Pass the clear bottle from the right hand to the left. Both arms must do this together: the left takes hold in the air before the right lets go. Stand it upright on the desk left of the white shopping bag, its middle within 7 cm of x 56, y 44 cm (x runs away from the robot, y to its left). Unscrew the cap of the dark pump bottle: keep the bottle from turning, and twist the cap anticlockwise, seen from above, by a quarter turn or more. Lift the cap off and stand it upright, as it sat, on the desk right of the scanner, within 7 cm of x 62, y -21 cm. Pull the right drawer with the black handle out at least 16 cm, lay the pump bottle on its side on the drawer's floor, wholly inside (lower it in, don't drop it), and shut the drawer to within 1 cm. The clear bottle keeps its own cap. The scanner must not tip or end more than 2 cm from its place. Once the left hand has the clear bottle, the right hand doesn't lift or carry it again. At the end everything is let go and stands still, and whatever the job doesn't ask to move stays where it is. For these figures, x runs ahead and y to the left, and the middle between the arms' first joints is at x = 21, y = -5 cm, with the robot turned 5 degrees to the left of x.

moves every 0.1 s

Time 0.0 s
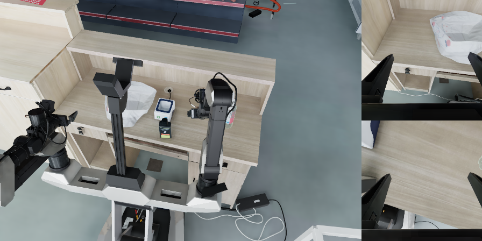C550 R526741464494581559600503506106 L370710443513532594599497487106

R512500499502504499500
R524499496504508499500
R534501493504511499500
R538501492505513498500
R534499493505512498500
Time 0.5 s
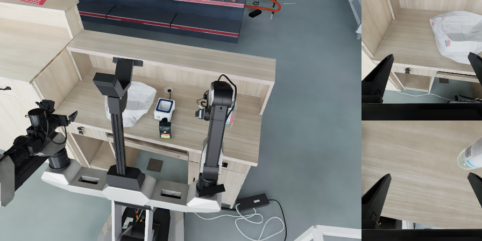C550 R539740463506575565600500491106 L370710443513532594599497487106

R533500492504511499500
R533500492504511499500
R532501492504511499500
R519503494502507499500
R516503495501506499500
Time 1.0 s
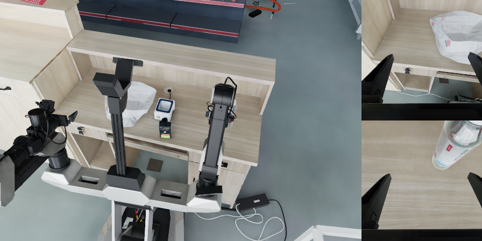C550 R552740462518570569597499476106 L370710443513532594599497487106

R515502495501505500500
R516502495501505500500
R513502495501505500500
R510502496501504500500
R508502496501503500500
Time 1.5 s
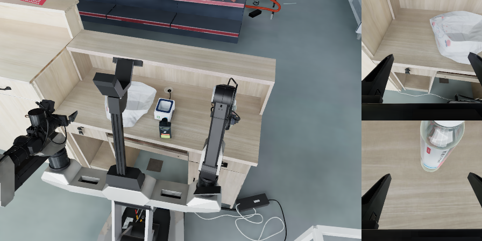C550 R559740461524567570595498469106 L370710443513532594599497487106

R507502496501503500500
R507502496500503501500
R507502496500503501500
R505501497
R502501498
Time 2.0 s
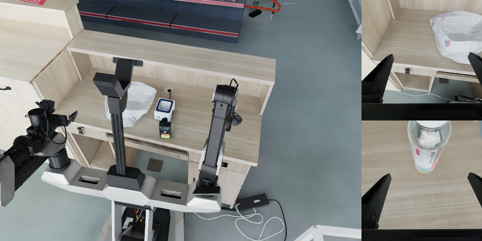C550 R562740460527566570594499465106 L370710443513532594599497487106

R500501498
R499501498
R499501498
R499501498
R499501498
R499501498
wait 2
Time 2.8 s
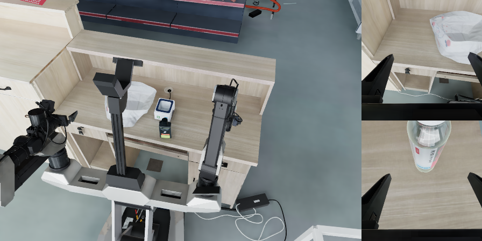C550 R562740460526567570594499465106 L370710443513532594599497487106

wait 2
R503501508
R505501515
R508502522
R508502523
R507503521
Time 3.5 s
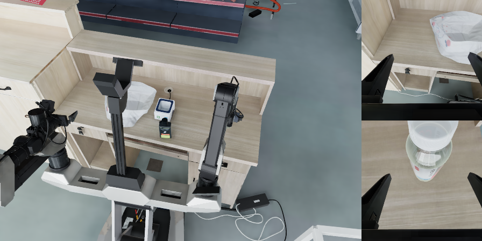C550 R565740467526567570594499465106 L370710443513532594599497487106

R504502513
R503502510
R503501510
R503501511
R502501510
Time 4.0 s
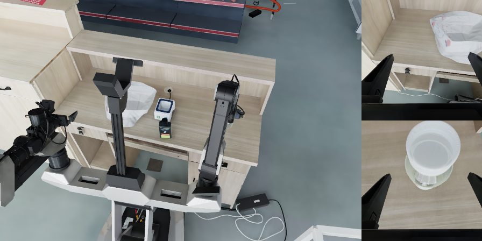C550 R567741472526567570594500465106 L370710443513532594599497487106

R502502509
R502501509
R502502508
R501501507
R500501504
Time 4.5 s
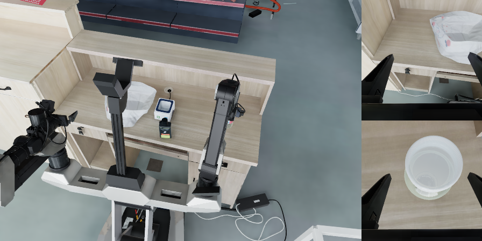C550 R568741475526567570594500465106 L370710443513532594599497487106

R499500502
hold
hold
hold
hold
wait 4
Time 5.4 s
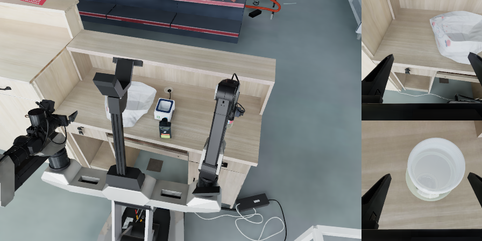C550 R568741475526567570594499465106 L370710443513532594599497487106

R500501502500500500478
R501501503500500500478
R500501502500500500460
R500500501500500500460
R500500500500500500460
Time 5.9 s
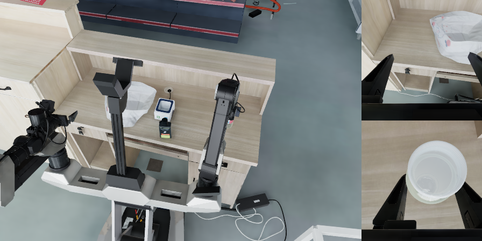C550 R568741476526567570594499465058 L370710443513532594599497487106

R500500500500500500460
R500500500500500500460
R500500500500500500460
R497487499500496500490 L505496502498503502500
R493474498500493500490 L509493504497507504500
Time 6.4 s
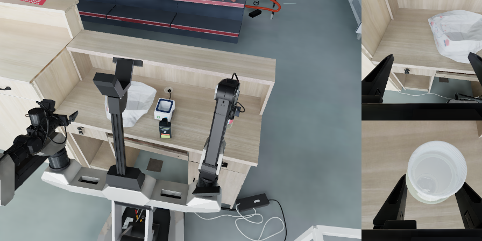C550 R567741476525568569594499466057 L370710443514532594599498485106

R491461498501491500490 L511490506496509506500
R494449504505491498490 L514490507495510505500
R496441508509491497490 L514489507495510505500
R492443507508490497490 L513491508495509505500
R488447504507489497490 L514491509495510505500
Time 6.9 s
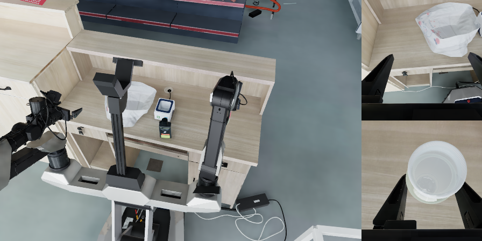C550 R560726473511572569599501484057 L377705446527541587594506467106

R486449504507489498490 L512491509495510505500
R481451504507488498490 L514492509496511504500
R476454504506487498490 L517492508496513504500
R472457504506487499490 L516493509496511504500
R468463504506487499490 L517493509496512502500
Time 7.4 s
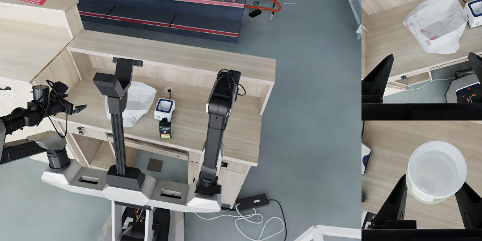C550 R551713472498571570600501502057 L383701450537549579587511452106

R466467503507487498490 L517495509496512502500
R464471502506486499490 L516495508497512502500
R463474502506487499490 L513496510497510502500
R462476503506487500490 L512496511497509503500
R461479502505487500490 L515497510497510502500
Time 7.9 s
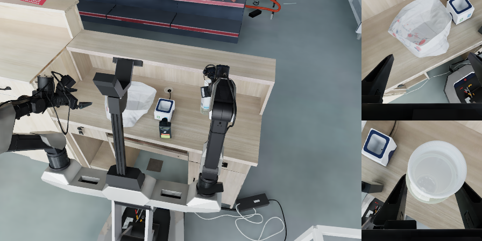C550 R532706471482571568597501525057 L392699455551554566574511434106

R461480502505487500490 L518496507497513501500
R461480502506487500490 L518498507497513501500
R461480502506488501490 L517498509497511501500
R461480501505488501490 L518499508498512500500
R460481501505487501490 L519498506498513500500
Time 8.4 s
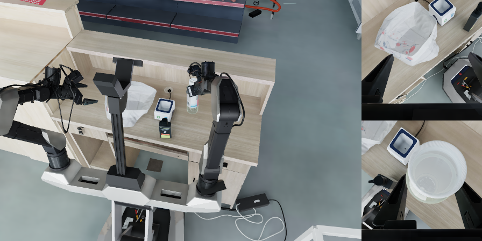C550 R514702470469570564590501543057 L401697458563557552558509419106

R460483502505487501490 L518499507498512500500
R460486501504488501490 L520499506498512500500
R459487501504488502490 L520501506498512500500
R459487500504487502490 L520500505498513499500
R459488500504487502490 L520501505498513499500
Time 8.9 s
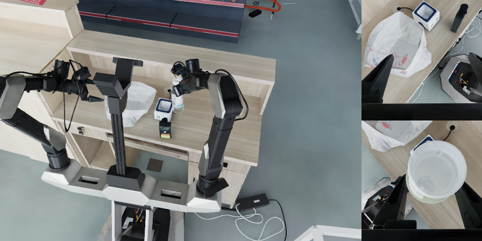C550 R495700468456570556579500561057 L410697461573558536540507409106

R459489500504488502490 L520502505498512499500
R459489500504488503490 L521502504498512498500
R459491498504488503490 L521503504498513498500
R459492498504488503490 L521503503498513498500
R460492498504489503490 L521504503498512498500
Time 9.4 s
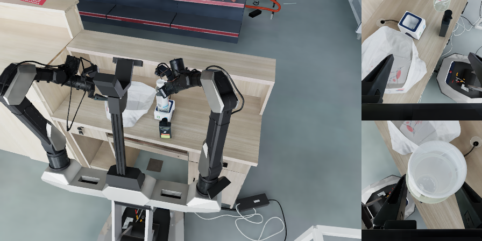C550 R478701466446569548567501574057 L418698463580557520522504403106

R460492499504489503490 L521504502498512498500
R459493498504489504490 L522505501498512497500
R462494498504489504490 L520505501498511497500
R473493499503492503490 L513503501499507498500
R478491501503494503490 L511502501500506499500
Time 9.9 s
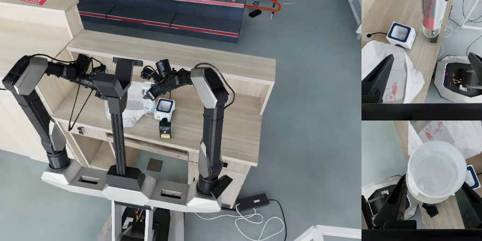C550 R461703463438569538553501585057 L428700464584554504504501400106

R479490501504495504490 L511502499500507498500
R479490500504495504490 L511502499499506498500
R482490500503495504490 L509503499499505499500
R485489501503496504490 L508501499499504499500
R488488502503497504490 L507501499499503499500
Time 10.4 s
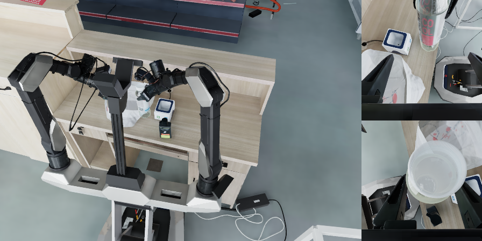C550 R454704462435568534547501588057 L432701463585552497496500400106

R489488502503497504490 L506501499500503499500
R489488502504497504490 L505501499500503499500
R489488502504497504490 L505501500500503499500
R489488502503498504490 L505501499500503499500
R492487503503499504490 L503500499
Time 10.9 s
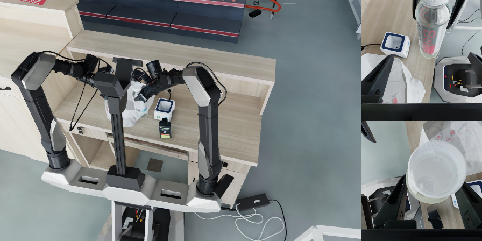C550 R451704461434568532544500590057 L434702463586551494493500400106

R495487503503499504490 L502500499
R498487503503500504490
R498486503503500504490
R498486503503500504490
R498486503503500504490
R498486503503500504490
R498486503503500504490
R498486503503500504490
R498488503503500503490
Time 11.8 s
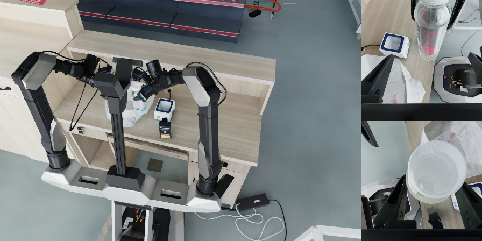C550 R450703462433567532543500590057 L434702463586551493492500400106

R499491503503500502490
R499495501
R500497500
R500498500
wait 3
L506503499
L512506499
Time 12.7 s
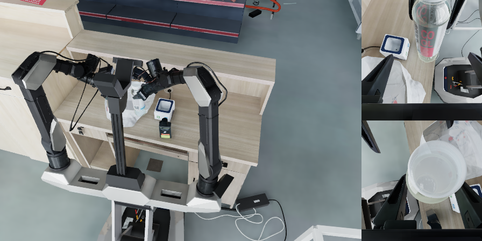C550 R450701462432565533544500590057 L436702463586550493491501400106

L519511497
L523515496
L523515495
L520513496
L516510497
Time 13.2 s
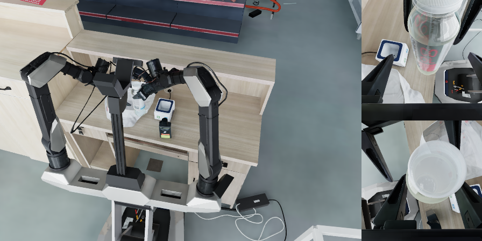C550 R450701462432565533544499590057 L446707462586550493491501400106

L509506498
L506506498
L506506499
L507506499
L507506499
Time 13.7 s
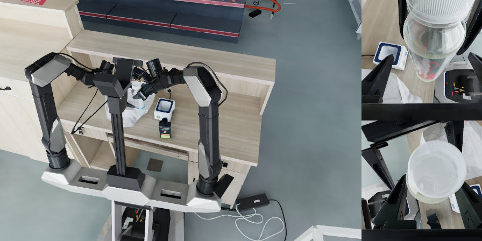C550 R450701462432565534544499590057 L450709461586550492491501400106

L506505499
L506505499
L506505500
L503504500499499501460
L501503500499499501460
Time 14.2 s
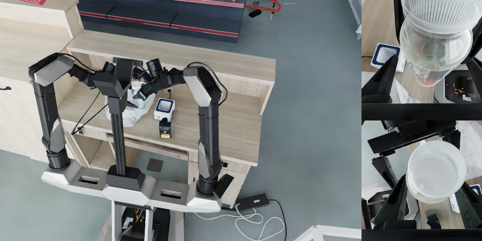C550 R450701462432565533544499590057 L452711461586550492491500400083

L500501501500499500460
L500501501500500500460
L499501500499500501460
L499502501499499501460
L499502501499499501460
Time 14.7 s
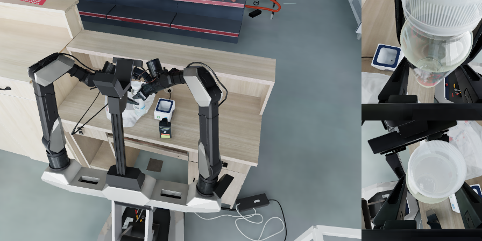C550 R450701462432565534544499590057 L453710461586550492491501400056

L499502500500499501460
L499502500
hold
L499502500
L499502500
hold
R500500500499500500531
R500500500499500500531
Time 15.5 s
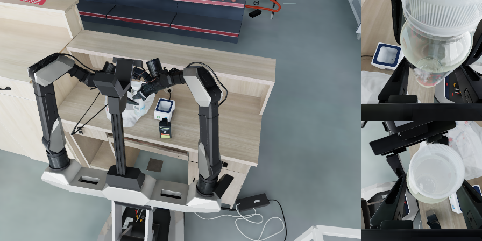C550 R450699462431563534543499590071 L452713461585552493492499400056

R500501500500500500526
R502510498498500497506 L503490502501501496490
R502514497497500496500 L503488504502501496490
R502514496496500496500 L502492504502500497490
R502514496496500496500 L501495502
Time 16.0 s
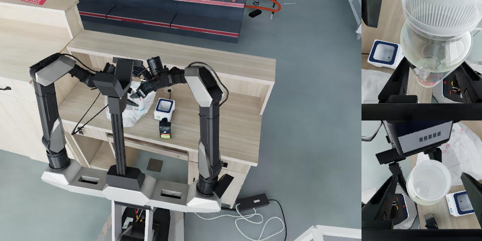C550 R449697463429561536544498590087 L452713460585552492491498400056

R515512491495502494500 L487496504501497498490
R528509487495504493500 L473496506500493498490
R534507486494508492500 L463496509501490498490
R534507488493510492500 L462495509501490498490
R532509487492510492500 L462496509501490498490
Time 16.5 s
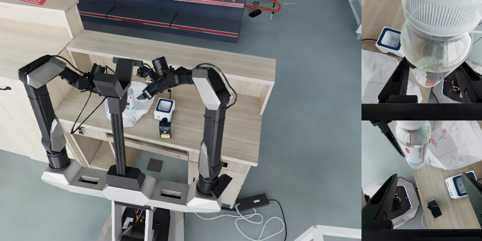C550 R460696458437568538552500585087 L438712463586551502504498400056

R522511490494507494500 L475497507501494498490
R514514494494508495500 L475497508501493498490
R510518497492511495500 L471497510501491498490
R509521497491511494500 L463497513501489499490
R506519496493506495500 L475497510501493499490
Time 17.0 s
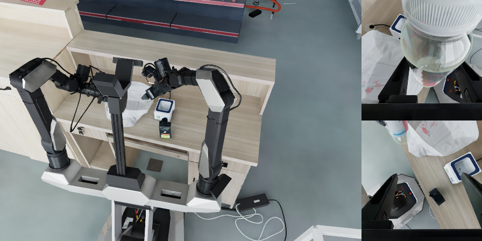C550 R465697458445572543566505575087 L424712467586549514518497402056

R505519496493506495500 L475498511501492499490
R506521496491510495500 L471499513501490499490
R507523495491511494500 L464499518502487500490
R505521495493506494500 L476498513502492500490
R505520495493506494495 L476498513501492500490
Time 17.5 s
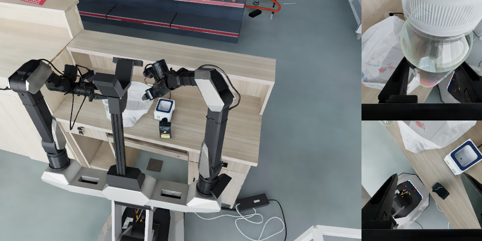C550 R467700458453576545576509564086 L411712473583549527533497406056

R507521496491510494495 L472498515501490499490
R507522496491511494500 L465499521502487500490
R505519497494506495500 L477499514501491500490
R505519496493506495500 L476499513500491500490
R507520496492510495500 L471499516501490500490
